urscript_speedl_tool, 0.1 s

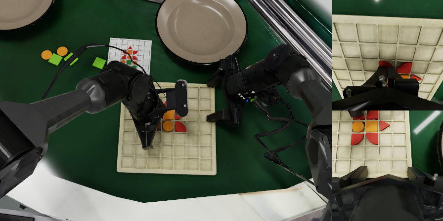R 153 844 359, -51 86 1, 3 0 100, 76. L 19 842 300, 28 96 -2, -2 2 100, 0. Camera 865, 5 93 36, 100 -5 0

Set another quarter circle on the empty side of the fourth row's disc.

speedl(in_tool([0.000, 0.000, 0.000, 0.00, 0.00, 0.00]), a=5) # right
rq_move(24) # right
speedl(in_tool([-0.023, 0.005, -0.030, -0.09, -0.08, 0.04]), a=5) # left
rq_move(255) # left
